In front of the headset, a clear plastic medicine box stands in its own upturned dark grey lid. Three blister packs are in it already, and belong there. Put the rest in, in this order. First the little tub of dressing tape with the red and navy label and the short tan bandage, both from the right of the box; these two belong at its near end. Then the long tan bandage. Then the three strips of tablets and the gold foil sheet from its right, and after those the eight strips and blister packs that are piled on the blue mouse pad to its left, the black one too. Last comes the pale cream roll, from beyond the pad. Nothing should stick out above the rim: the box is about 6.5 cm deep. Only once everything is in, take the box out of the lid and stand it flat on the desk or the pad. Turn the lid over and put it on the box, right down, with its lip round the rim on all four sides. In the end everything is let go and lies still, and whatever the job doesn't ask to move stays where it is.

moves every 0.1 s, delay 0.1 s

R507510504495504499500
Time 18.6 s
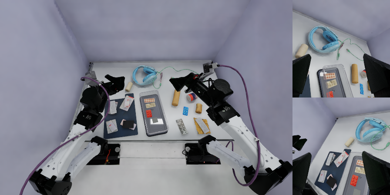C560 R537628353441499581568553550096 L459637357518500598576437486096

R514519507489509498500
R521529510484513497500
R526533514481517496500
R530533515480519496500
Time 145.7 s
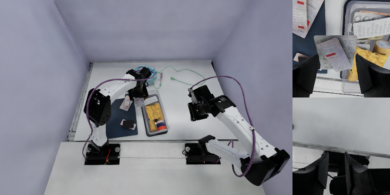C560 R569682320494596529597499525029 L487692359494597522597500525067

L528492513498501502490
L521492508497501502490
L513492502497501502490
L510492500497501502490
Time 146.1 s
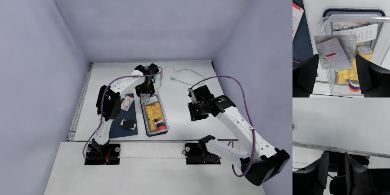C560 R569682320494596529597499525029 L496692366494597523597500524067

L509492498498501502490
L510492499
L510493498
L509493498
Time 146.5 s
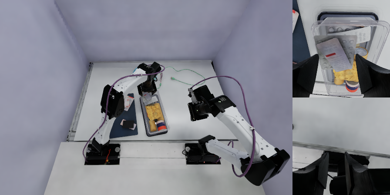C560 R569682320494596529597499525029 L499692368494597522597501523067

L508493498
L508493499
L507493497
L505493495
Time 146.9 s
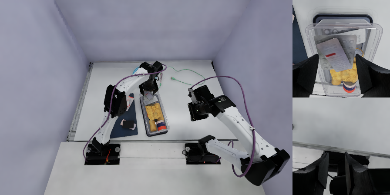C560 R569682320494596529597499525029 L502692370494597522597501523067

L502493493
L501493493
L501493494
L501493494
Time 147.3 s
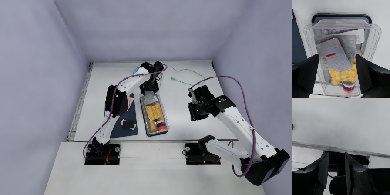C560 R569682320494596529597499525029 L502692370493597522597502523067

L501494495
L500497496
L500498498
hold
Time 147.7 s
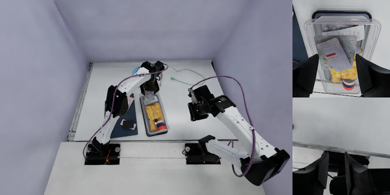C560 R569682320494596529597499525029 L503691369493597521597502522067

hold
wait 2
L500510501
L500518501
L498528501
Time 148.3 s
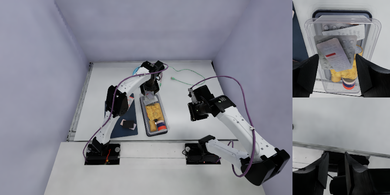C560 R569682320494596529597499525029 L503691368492598521597503523067

L498533501
L501521504
L503516506503501497490
L503512508504500497490
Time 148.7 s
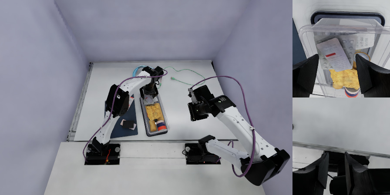C560 R569682320494596529597499525029 L501701367489598517597507522067

L501514505503500497490
L499512503502500498490
L499510504502501498490
L500507505503501498490
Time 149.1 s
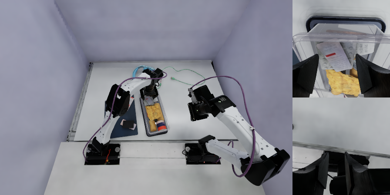C560 R569682320494596529597499525029 L502705367490598518597506523067

L499507504503500498490
L498509503
L498508503
L498506503
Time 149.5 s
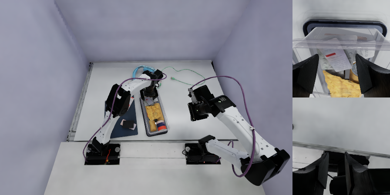C560 R569682320494596529597499525029 L502708368490598519597505523067

L497506502
L497505502
L497505502
L497505502
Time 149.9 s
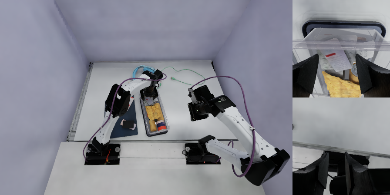C560 R569682320494596529597499525029 L502708368491598520597504523067

L497505502
L497505502
L498505501
L499504501
L499505501
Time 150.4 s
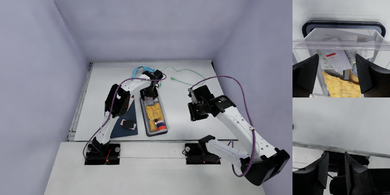C560 R569682320494596529597499525029 L502708368491598520597504523067

L499504501500501499514
L500504502500501499508
L500501502500501499507
L500498500
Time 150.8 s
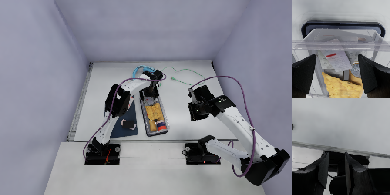C560 R569682320494596529597499525029 L502708368492598521597503523076

L499485500
L499473500
L499456501
L500444500501501499500
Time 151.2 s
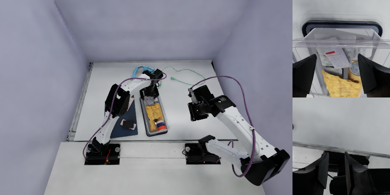C560 R569682320494596529597499525029 L503705369492597521597503523075

L496448494501503499500
L491457487500506500500
L484473479498513501500
L483476476500520500500
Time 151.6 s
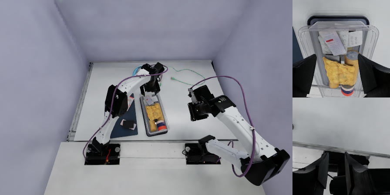C560 R569682320494596529597499525029 L503694370494597523598501521075

L482480473501526498500
L486484476502529496500
L491488479503530494500
L493492481503531494500
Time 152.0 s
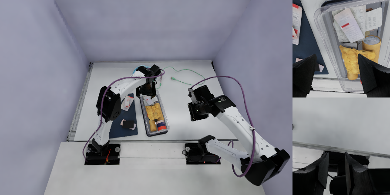C560 R569682320494596529597499525029 L496691361495598521600504502075

L494494481503532494500
L494494481503532493500
L495493481504532493500
L495493480503532493500
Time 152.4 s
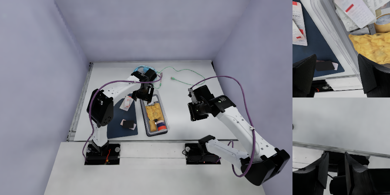C560 R569682320494596529597499525029 L491692353502598520597503476075

L495494481503532493500
L495496480503533493500
L494498479503533493500
L494498479503533493500
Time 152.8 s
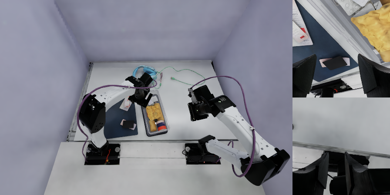C560 R569682320494596529597499525029 L486693347509598519587501451075

L494499480503532493500
L495500481503532493500
L494503479502532493500
L493504478502532493500
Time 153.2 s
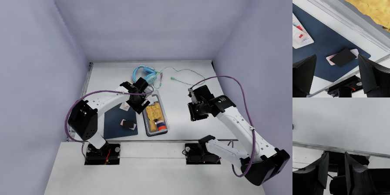C560 R569682320494596529597499525029 L482694340516598515571500430075

L493505477502533493500
L493506477502533493500
L494507477502533493500
L494509477501532493500
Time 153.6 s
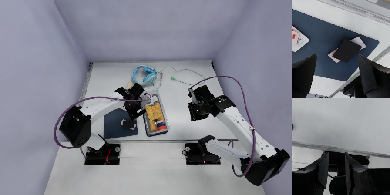C560 R569682320494596529597499525029 L477697332521597510549499413075

L498506484501524493500
L499505486501523493500
L500505488501521493500
L499506487501520493500
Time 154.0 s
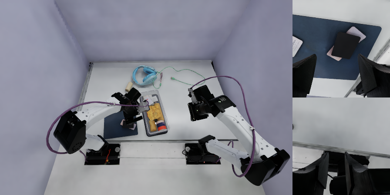C560 R569682320494596529597499525029 L473700327523597505529498404075

L500504489500516494500
L502502491500514494500
L503502492500513494500
L502503490499512494500
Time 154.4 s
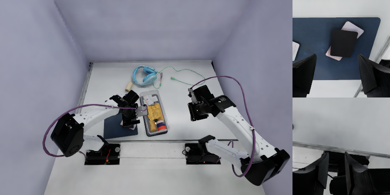C560 R569682320494596529597499525029 L472702324524597502516498401075

L501503489499512494500
L501503489499512494500
L501503489499511494500
L502502491499509494500
